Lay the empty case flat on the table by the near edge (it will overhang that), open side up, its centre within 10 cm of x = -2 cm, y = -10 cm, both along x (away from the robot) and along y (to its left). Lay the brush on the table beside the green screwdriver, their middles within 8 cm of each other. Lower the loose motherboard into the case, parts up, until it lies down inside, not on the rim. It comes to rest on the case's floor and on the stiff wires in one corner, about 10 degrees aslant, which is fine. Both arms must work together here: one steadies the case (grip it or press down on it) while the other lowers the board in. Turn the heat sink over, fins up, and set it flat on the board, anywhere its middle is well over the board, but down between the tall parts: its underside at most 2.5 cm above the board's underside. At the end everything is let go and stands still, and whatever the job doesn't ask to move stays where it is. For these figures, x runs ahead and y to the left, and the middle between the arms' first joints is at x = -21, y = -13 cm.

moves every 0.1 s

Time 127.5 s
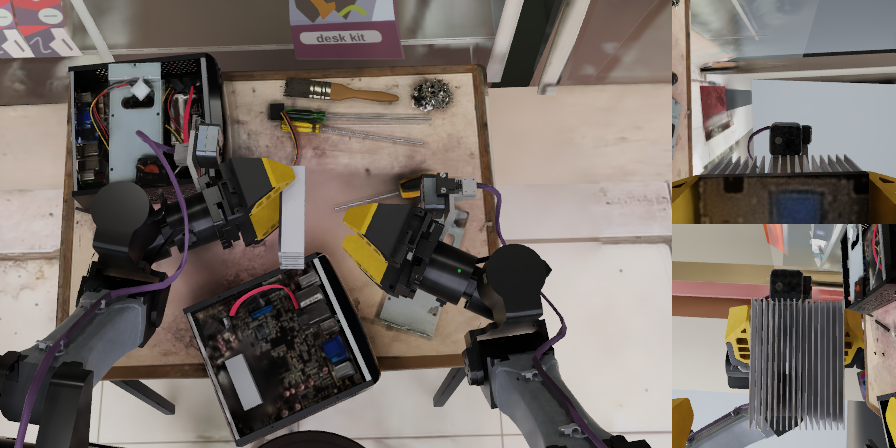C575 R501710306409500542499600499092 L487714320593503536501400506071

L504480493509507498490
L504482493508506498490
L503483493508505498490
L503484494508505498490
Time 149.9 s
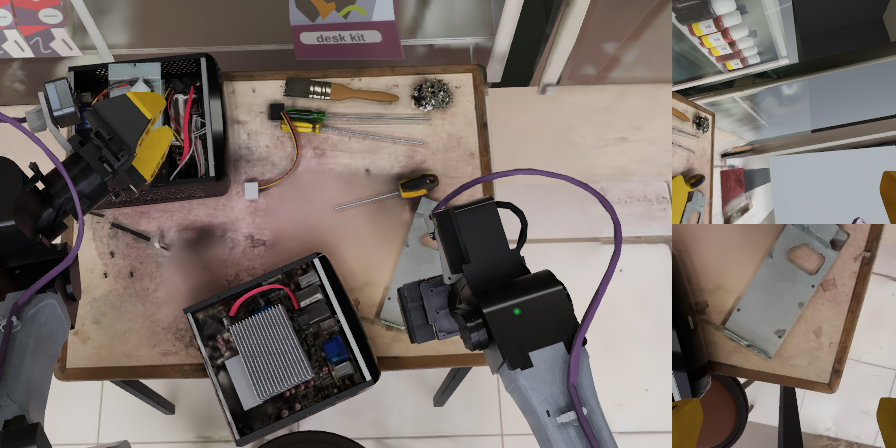C575 R532721289494597525597499525083 L453699335572505569512401494093

R495486497504496503500
R495487497503496503500
R496490499502497502500
R497494500
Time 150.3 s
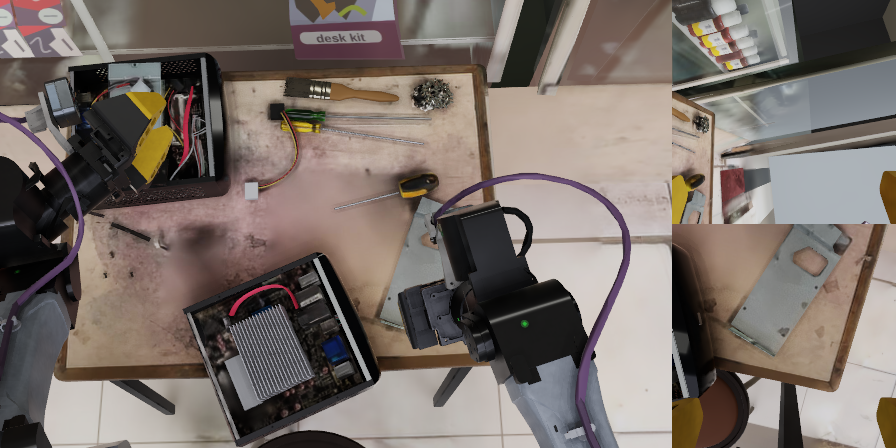C575 R531718288492596527596500527083 L453699335572505569512401494093

R498496501
R498496501
R498496501
R498496501
R498496502
R498496502
R498496502
R498496502
R498496502
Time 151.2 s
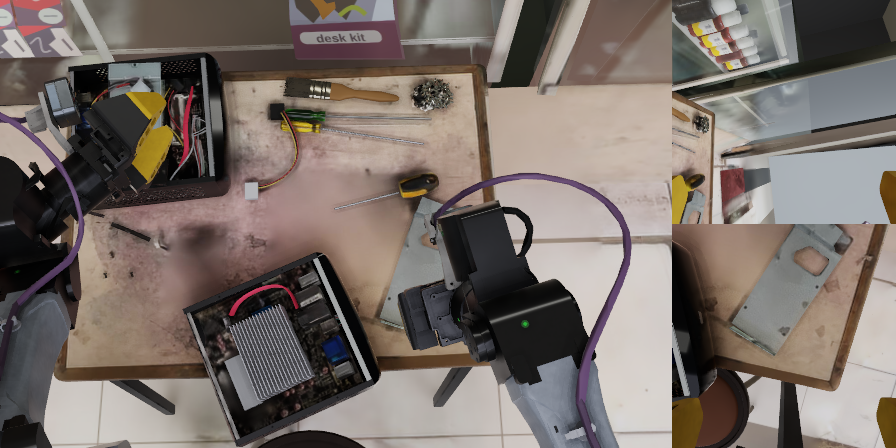C575 R531718288492596527596500528083 L453699335572505569512401494093

R498497501
hold
hold
hold
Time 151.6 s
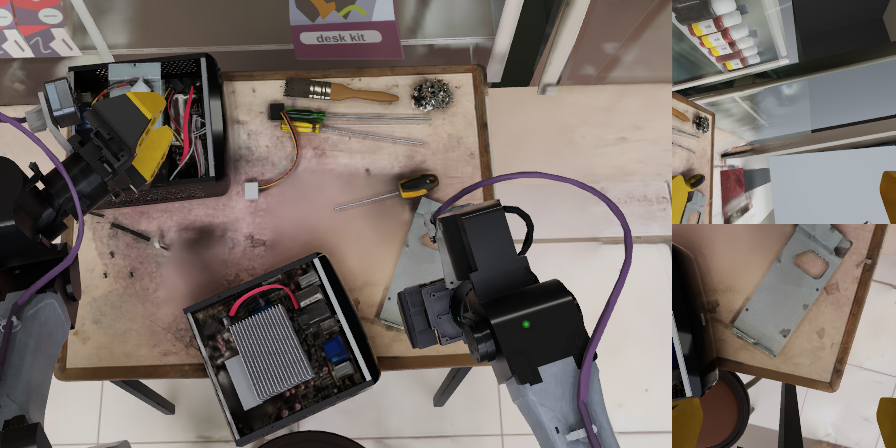C575 R531717288492596527596500528083 L453699335572505569512401494093

hold
hold
hold
hold
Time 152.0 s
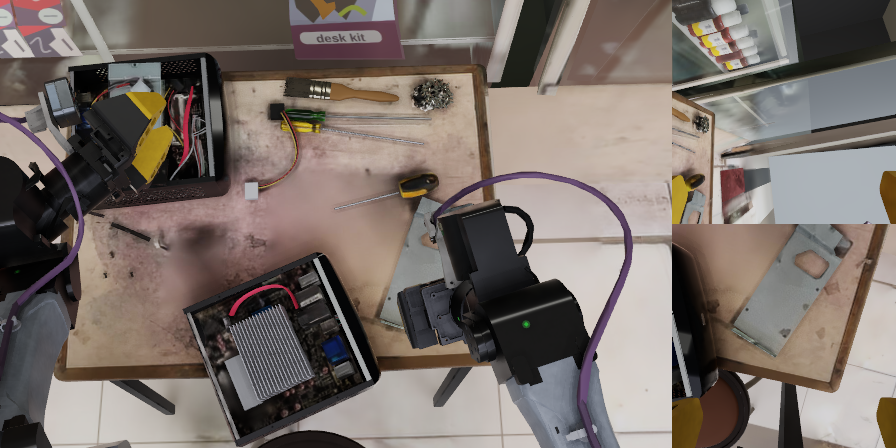C575 R531717288492596527596500528083 L453699335572505569512401494093

done
